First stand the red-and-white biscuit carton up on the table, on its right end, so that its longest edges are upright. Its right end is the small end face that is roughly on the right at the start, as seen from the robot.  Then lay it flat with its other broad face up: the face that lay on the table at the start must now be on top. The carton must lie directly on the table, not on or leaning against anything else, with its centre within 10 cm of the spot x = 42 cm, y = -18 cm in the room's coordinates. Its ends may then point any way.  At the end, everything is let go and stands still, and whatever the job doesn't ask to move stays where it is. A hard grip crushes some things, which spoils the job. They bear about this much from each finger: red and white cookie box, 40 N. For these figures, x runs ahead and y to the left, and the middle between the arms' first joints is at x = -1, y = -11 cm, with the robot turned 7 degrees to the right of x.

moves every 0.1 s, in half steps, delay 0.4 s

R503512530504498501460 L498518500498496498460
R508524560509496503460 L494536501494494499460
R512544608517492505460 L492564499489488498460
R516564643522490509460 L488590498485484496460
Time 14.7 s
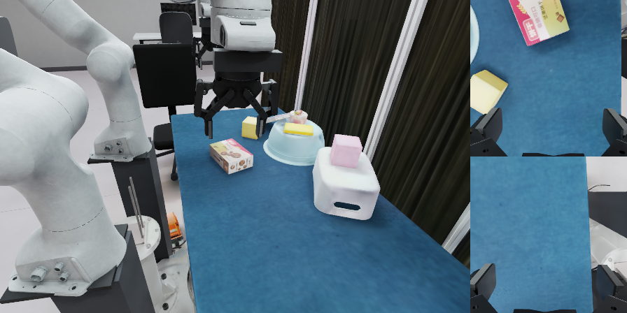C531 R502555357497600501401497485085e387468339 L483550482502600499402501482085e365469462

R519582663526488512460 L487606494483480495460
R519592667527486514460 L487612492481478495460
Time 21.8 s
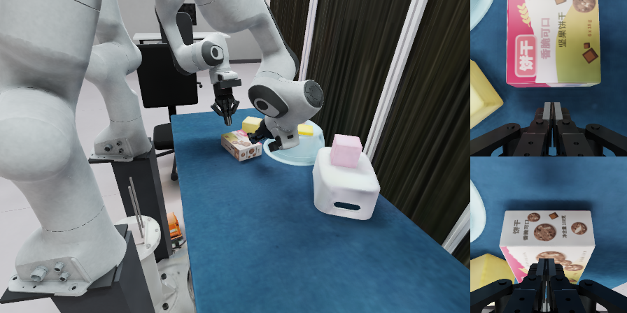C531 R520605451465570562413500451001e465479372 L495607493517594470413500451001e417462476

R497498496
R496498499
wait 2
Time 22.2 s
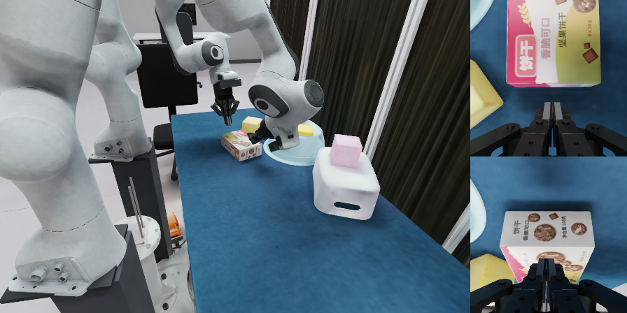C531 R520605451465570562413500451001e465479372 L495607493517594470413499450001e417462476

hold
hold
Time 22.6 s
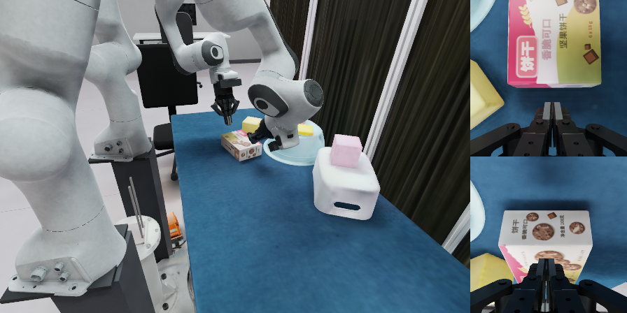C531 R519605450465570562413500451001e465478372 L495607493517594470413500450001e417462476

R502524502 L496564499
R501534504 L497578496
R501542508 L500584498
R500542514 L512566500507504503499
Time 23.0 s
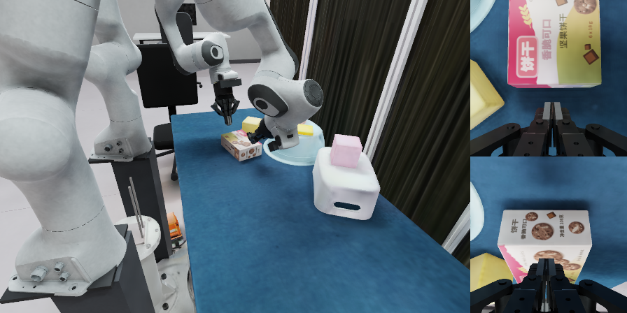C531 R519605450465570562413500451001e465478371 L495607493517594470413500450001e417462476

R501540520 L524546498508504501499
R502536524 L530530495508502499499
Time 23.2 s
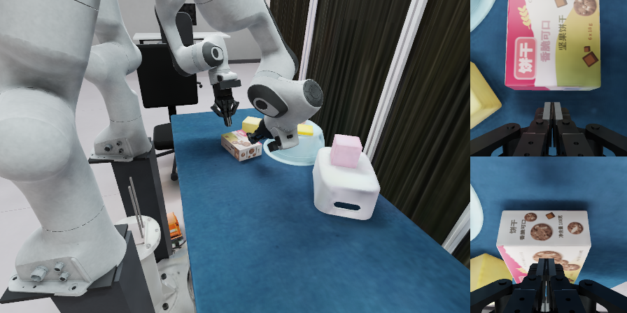C531 R519605450465570562413500451001e465478372 L495609492518593468414499449001e419462475

R504534526 L531520491508502497499
R507532527 L527516493508502497499
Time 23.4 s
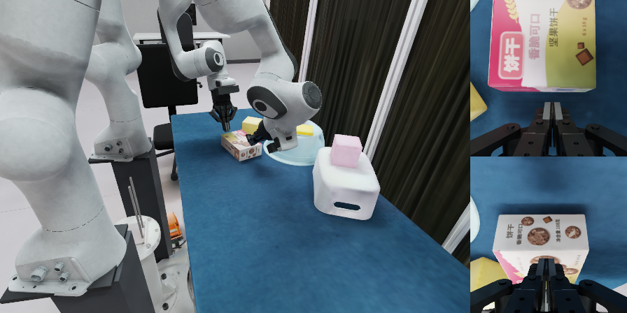C531 R518607450465570561413499451001e466479372 L493614490517593467414498449001e425464474

R507530529506500497499 L521514494508502497499
R512526524506502497499 L520500497508502499499
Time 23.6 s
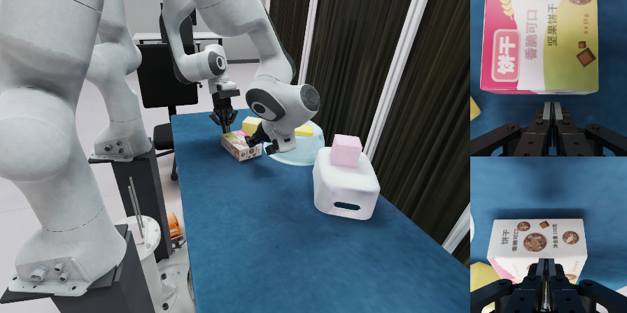C531 R517609450464571561413498451001e466480373 L494616489516593467414497449001e428465473

R515524520506502497499 L519488495506502499499
R520524511506502497499 L524466488
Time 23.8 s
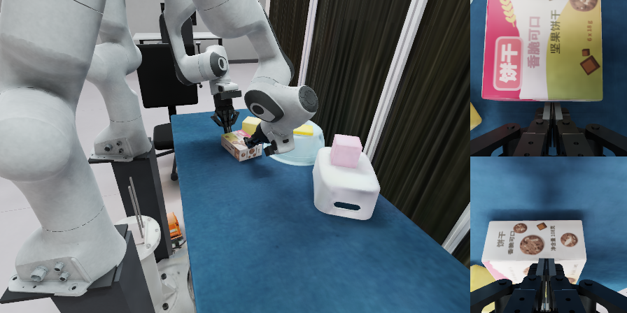C531 R516610451464571560413498450001e467480373 L495616488516593467414497449001e430465472

R523524504506500497499 L529442479502500502499
R526526498506500497499 L537424464500500502499
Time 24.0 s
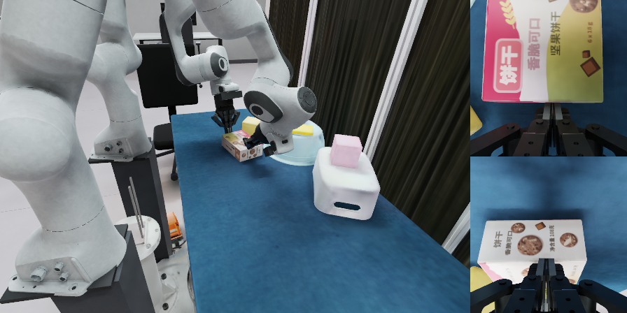C531 R516611451464571560413498450001e467480373 L496617487516593467414497449001e430465472

R527530493506500499499 L539412451496498503499
R527534490 L540412433493498505499
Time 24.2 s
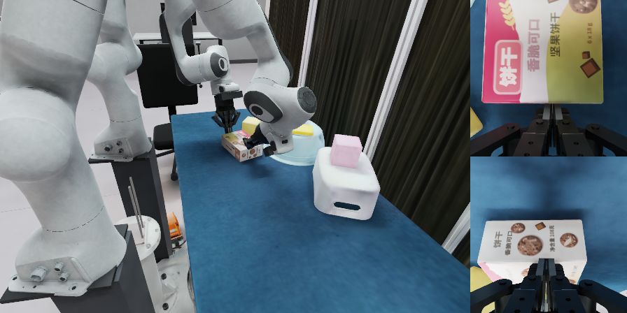C531 R516611451464571560413498450001e467480373 L496616487515593468414497450001e429465472

R524538488 L542416420491498506499
R522544486 L546426411491500506499
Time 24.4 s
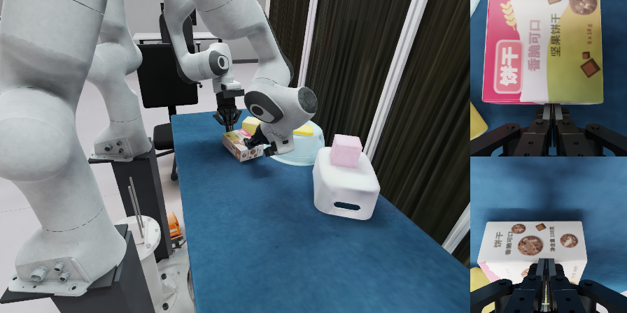C531 R517611450464571560413498451001e467480373 L498613486514594469413496450001e427464472

R520546487504496501499 L549436405493500505499
R520550487504496501499 L549450401495502505499
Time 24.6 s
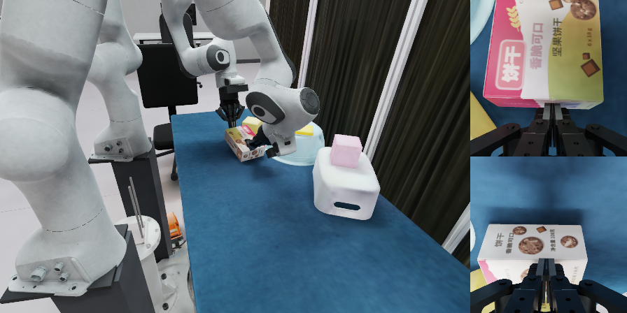C531 R518611449465571561413499451001e467480372 L500609485513595470413496450001e423463473

R520552487504496501499 L549462401497502505499
R518552487504494501499 L545476403499502504499
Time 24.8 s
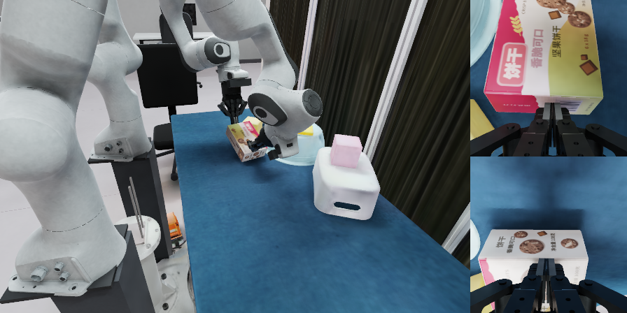C531 R520612447466571561412499452001e468481372 L503601481512594468414494449001e416462474

R518552489504494501499 L542486408499502506499
R520536474504494501499 L537496419501502506499
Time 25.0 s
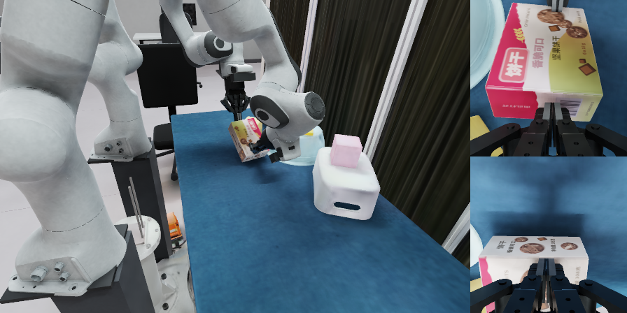C531 R521613445466571562412499453001e469481371 L506595476512594467414493449001e413461474

R521520458504494501499 L533502430501502506499
R524492425494510503540 L532506436501502506499
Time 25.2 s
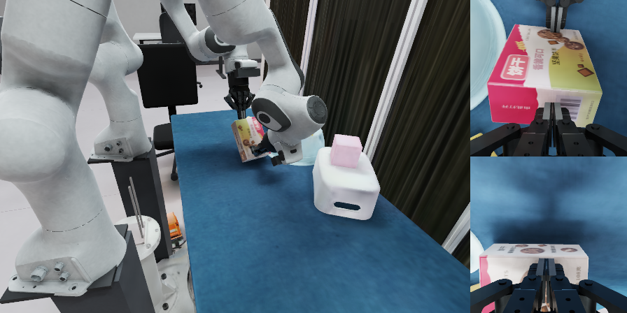C531 R522614443467571562412500453001e470482371 L508592471512593466414492449001e411461474

R527466394487526504540 L536508437501502506499
R520442387479540508540 L537508439501502506499
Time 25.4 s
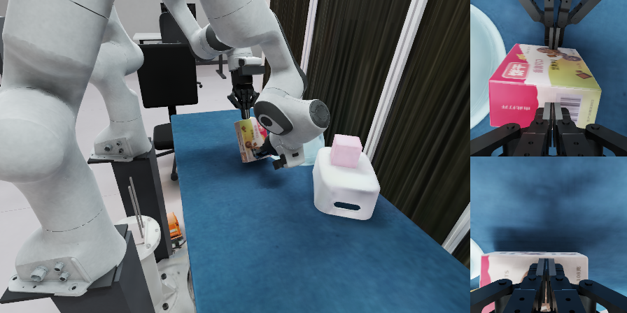C531 R524616440467571562412500453001e471483370 L512588463512593465414492449001e411461472

R506420392475548508540 L537508441501502506499
R500406413471552507540 L528488461
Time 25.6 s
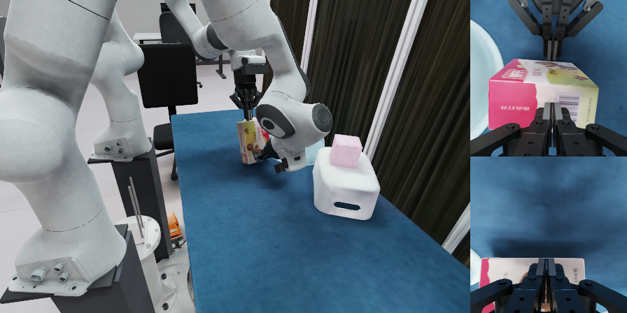C531 R525617437467571562412499453003e472483369 L514586458512593465414492449001e411461472

R495400432469552507540 L521470478
R494398452469554507540 L495444521
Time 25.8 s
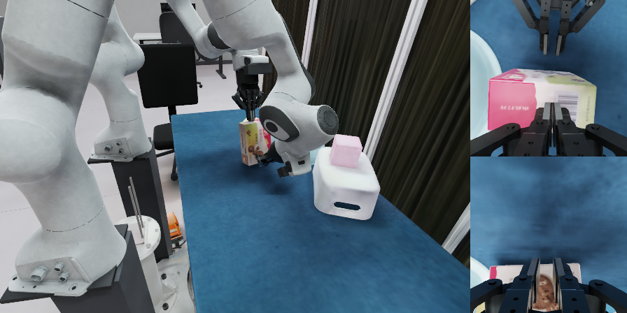C531 R528616430470573561409496459017e471481367 L516585454512593465414492449001e412461471

R495398468468554505538 L473420555
R493402483468554505530 L443416586498500500540
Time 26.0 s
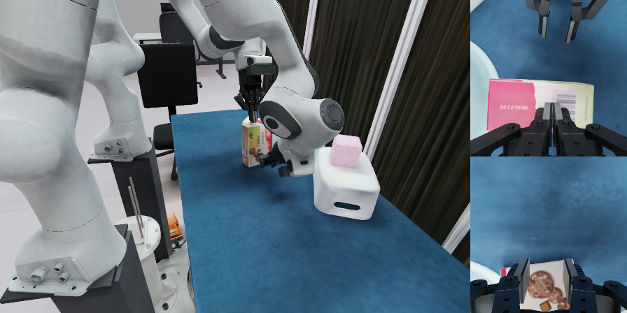C531 R530611421475576560405491471034e466476364 L518585450511593465414492450001e414461470

R491406493469554507521 L424418604496500499540
R489418508471556507512 L404434609496500499540
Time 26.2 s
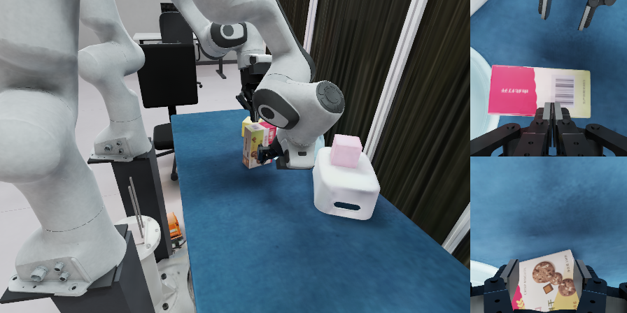C531 R531604416481580556402487485051e459471361 L519583449510594466414491450001e413461470

R491428518471556507500 L394452605496500499540
R486446537471556507500 L391466601496502499540
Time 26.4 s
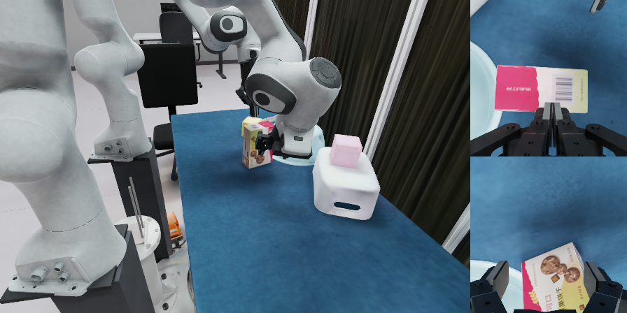C531 R531596413487585552401485500068e451467358 L518578453509594467414491450003e409460471

R482460552471556507500 L391476599495504497540
R476480577471556507500 L391484599495506497540
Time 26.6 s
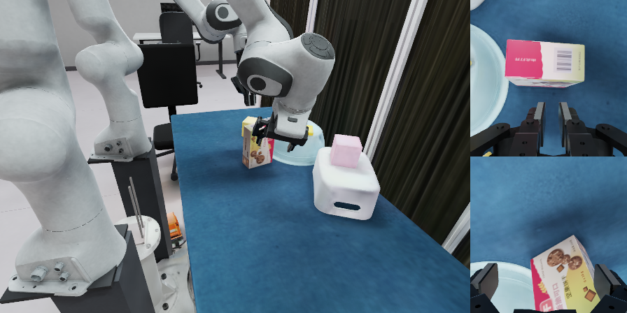C531 R531589413492589546402484515083e445464356 L513571462509594467414490449017e401460474

R473492596473556507500 L393488599497508494537
R474502612473556507500 L425494563497508494528
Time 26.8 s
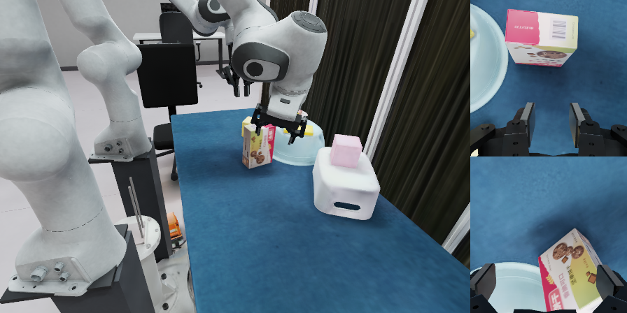C531 R530584413496591541405484526085e441463354 L508568469509594467415490448030e394461476

R477508621473556508500 L456496528495508495520
R485516616471556509500 L484500499495508495511
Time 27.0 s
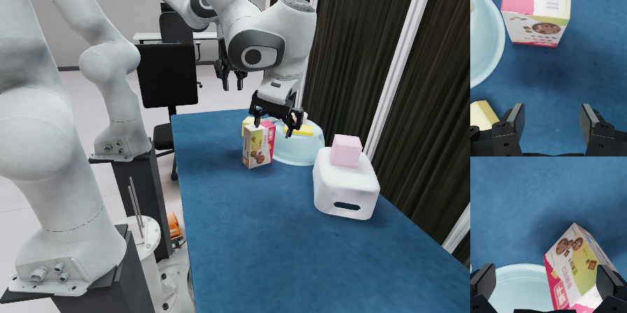C531 R529580417500595531411485544085e437462354 L498566480508594467416489447052e384462477

R490524609470556513500 L498504488497510496500
R502526589474548512500 L502506489497510496500
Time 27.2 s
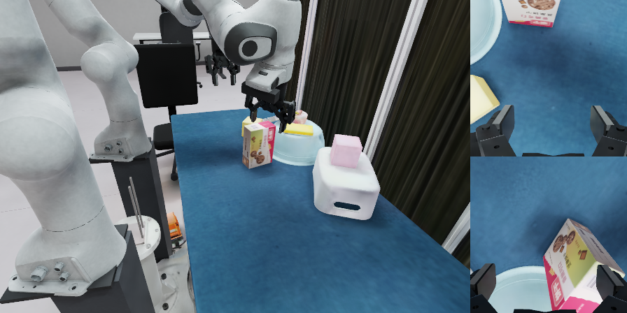C531 R525578423502597524419488557085e436462355 L490565488508594468416489447069e377464476

R514526573476542512500 L503504491497508496500
R520522547483528509500 L505502491498506498500
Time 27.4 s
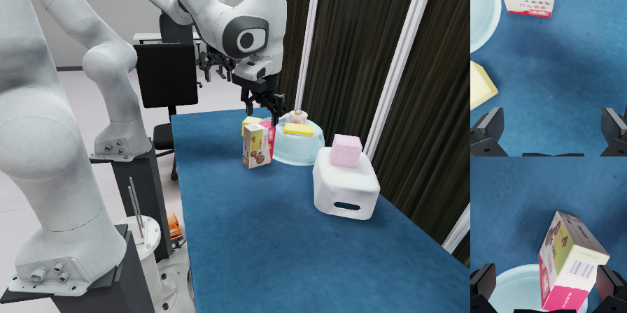C531 R522577432505598517427492568085e436462357 L487564491509594467416490446084e373465476

R521518531489516506500 L505502495
R517516517493508505500 L506500497
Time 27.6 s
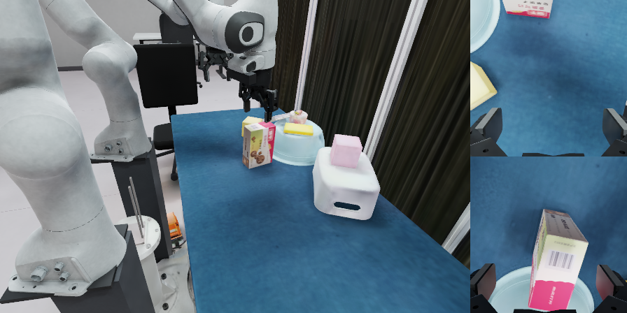C531 R519578439505599509438495578085e438464361 L486564491509594467416490447085e373465476

R512512512495504505500 L504500499
R510510509495502505500 L504500501
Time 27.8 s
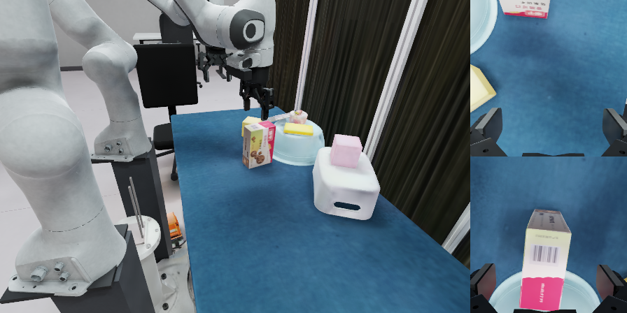C531 R519579443503600504446498584085e441465364 L486564490509594467415490449085e373465476

R510508509 L504500501
R510508509 L504500499
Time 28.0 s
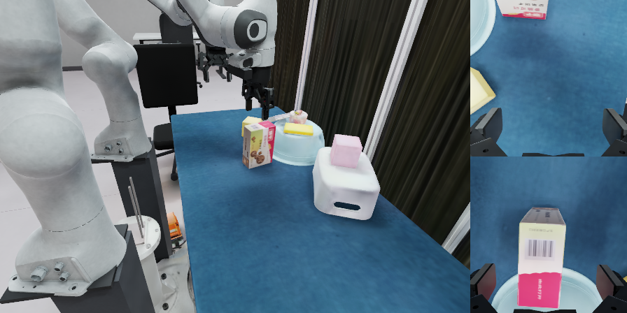C531 R520579445503600502449499586085e443466366 L486564490509594467414490450085e373465476

R507508507 L504500499
R503506506 L504500499
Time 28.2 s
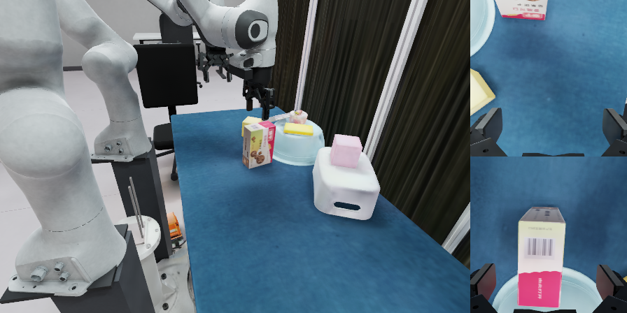C531 R520580445502600502450500587085e444467367 L486565490509594466414490450085e373465476

R500504502 L504500499
hold
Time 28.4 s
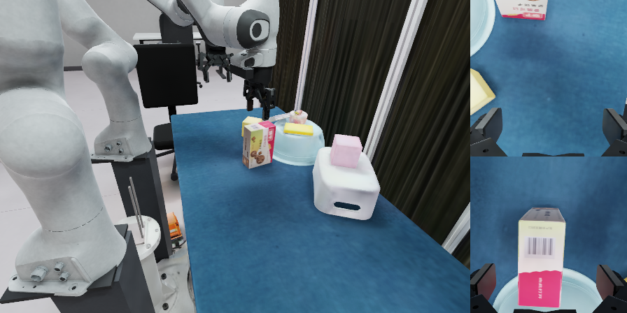C531 R520580445501600501451500587085e445467367 L486565490509594466414490450085e373465476

R498496498
R497496496 L504500501
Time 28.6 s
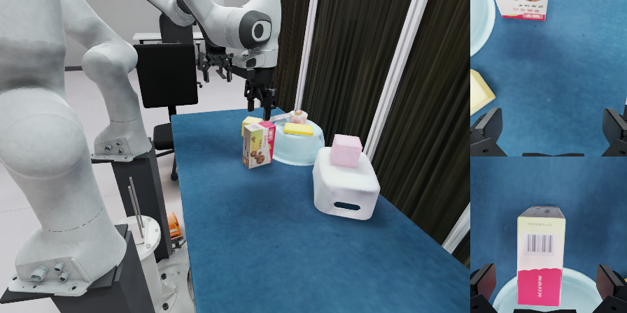C531 R521580446501600500451500587085e446468369 L486565490509594466414490450085e373465477

R497496496 L504498501
R497496496 L502498502
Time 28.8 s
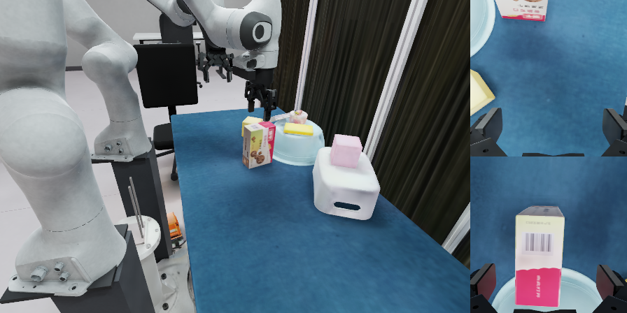C531 R522581446500600500451500587085e446468369 L486565490509593466414490450085e373465477

R497496496
R497496496
R497496496
R497496496
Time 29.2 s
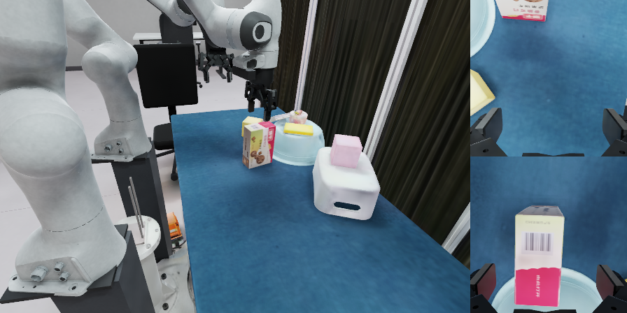C531 R522581447500600500451501587085e446468369 L486565490509593466414490450085e373465477

R497496496
R497498496
R497500496
R497502496
R497502496
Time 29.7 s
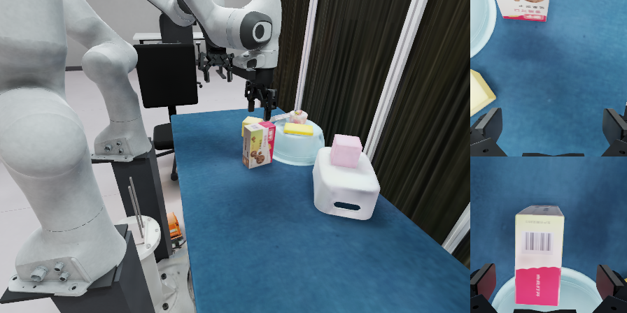C531 R522581447500600500451500587085e446468369 L486564490509593466414490450085e373465477

R498502498
hold
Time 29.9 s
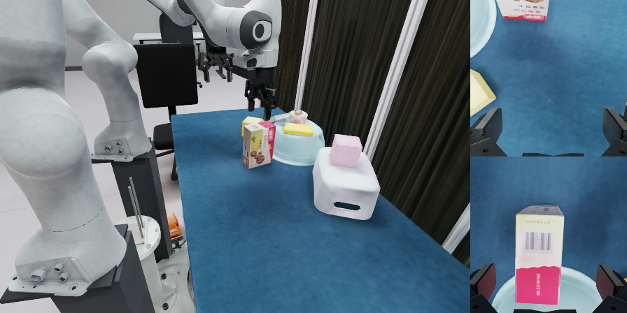C531 R522581447501600500451500587085e446468369 L486564490509593466414490450085e373465477

hold
hold
hold
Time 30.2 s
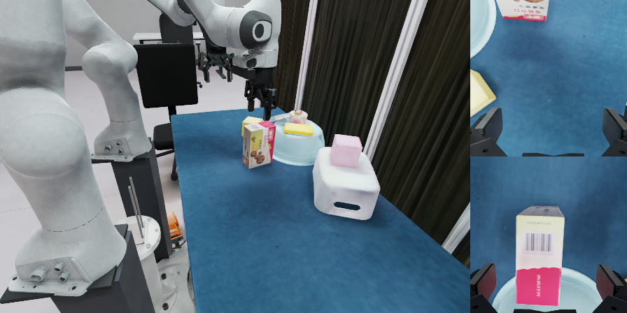C531 R521581446500600500451501587085e446468369 L487564490509593466414490450085e373465477

R510514496502504498500
R519526493502510498500
R519546493502510498500
R516562499502508498500
R513572506
R512576510
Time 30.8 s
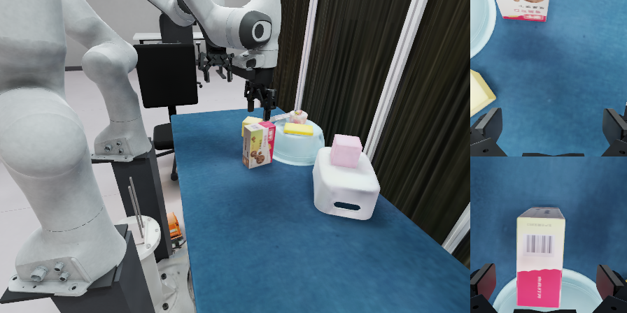C531 R521581446500600499451501587085e446468369 L487564490509593466414490450085e373465476

R512562510
R512546512
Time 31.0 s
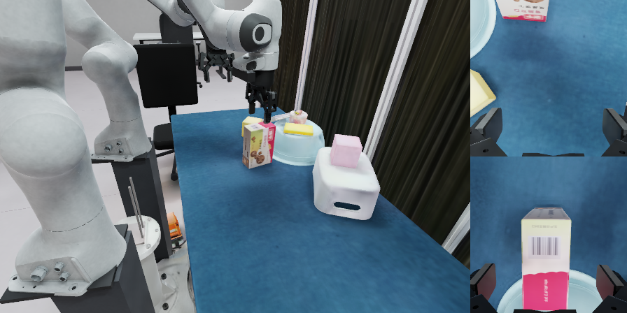C531 R522583444501600499454501589085e446468369 L487564490509593466414490450085e373465476

R514528512502500500460
R514516512502500500460
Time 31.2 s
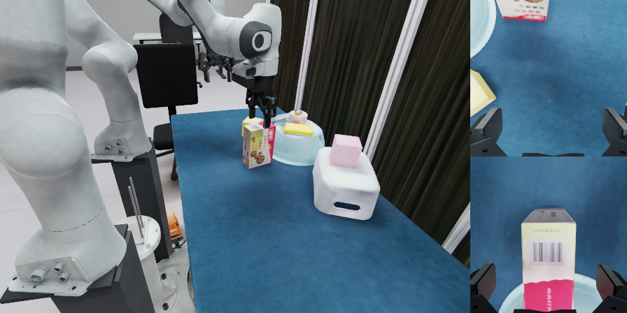C531 R522587444501600499454501589085e448469370 L487564490509593466414490450085e373465476

R514512512502500498464e505508515
R514510512502500498473e505508515
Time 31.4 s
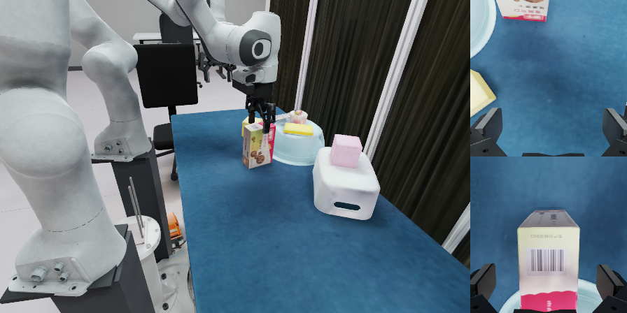C531 R522591444501600499455501589085e449470371 L486564490509593466414490450085e373465476

R512510512502500498482
R509510515504500499491
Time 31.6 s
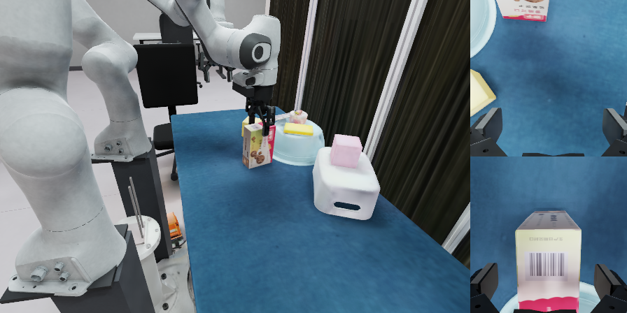C531 R522593444500600499455501589077e450470372 L486564490509594466414490450085e373465476

R508510513
R508510511
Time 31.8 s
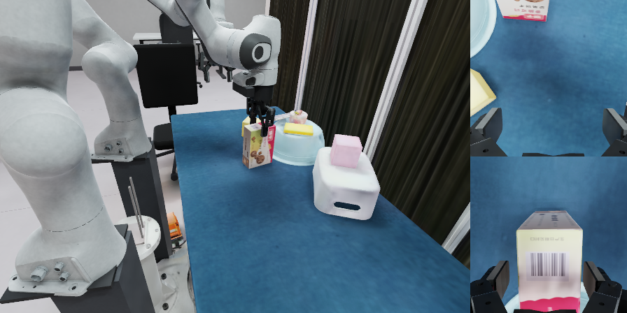C531 R522593444500600499455501589063e450470372 L486564490509594466414490450085e373465476

R508510509
R506510509
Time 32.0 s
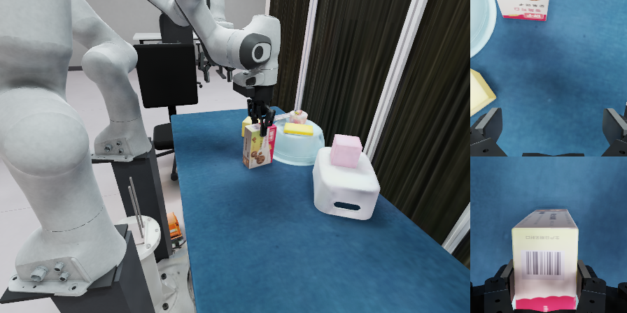C531 R523593443501600499455502589046e449470373 L486564490509594466414490450085e373465476

R503510508
R503510506
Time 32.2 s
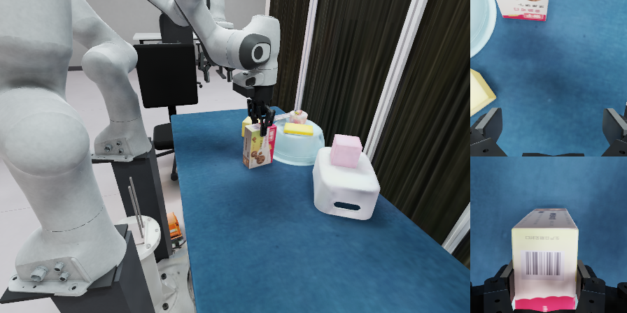C531 R523593444502600499454502589045e449470373 L486564490509594466414490450085e373465476

R503510506
R501484504509498507500
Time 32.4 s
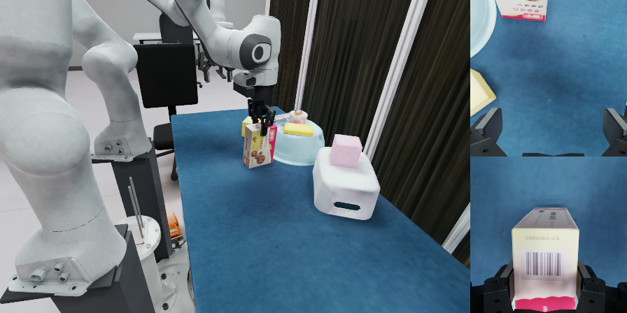C531 R523593444502600500455501589045e450471373 L486564490509594466414490450085e373465476

R500458502518500511500
R497456484531500517500
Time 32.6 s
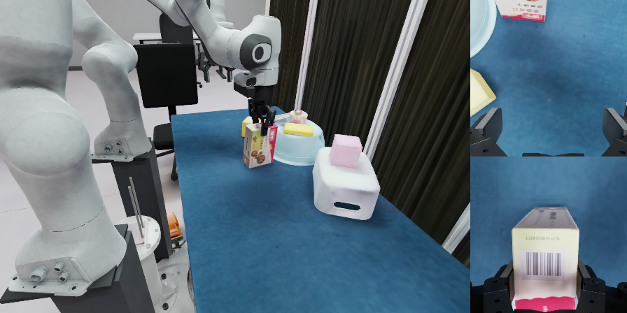C531 R523593444502600500455501589045e450471373 L486564490509594466414490450085e373465476

R494458463542500519500
R488464437548502520500
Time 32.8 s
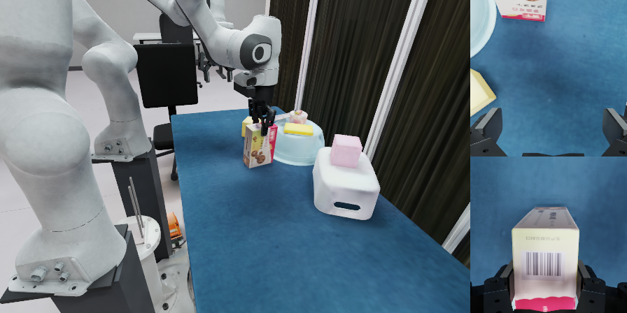C531 R523593444501600500455500590045e450471373 L486564490509594466414490450085e373465476

R478470418550502520500
R471476408550502520500
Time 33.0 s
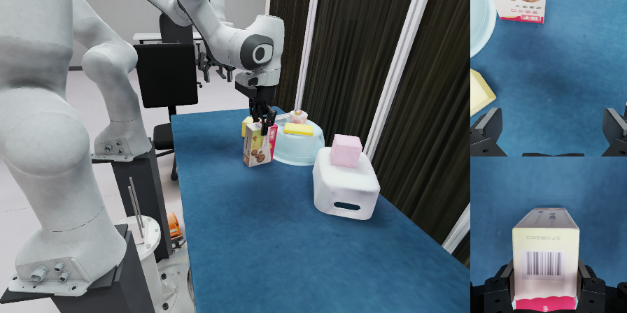C531 R524592445498600505456495590045e450471373 L486564490509594466414490450085e373465476

R464480405550500520500
R458484406550500520500
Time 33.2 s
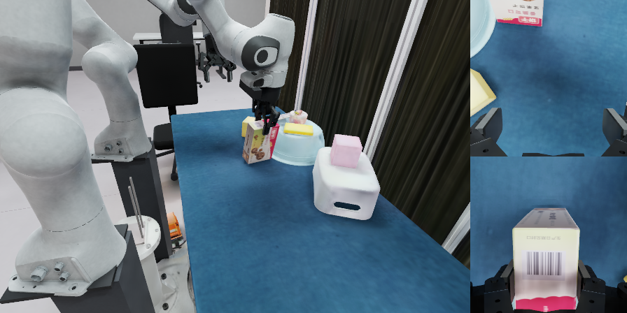C531 R525591444492598516458483589045e451470370 L486564490509594466414490450085e373465476

R454486408552498522500
R457490414554500521500
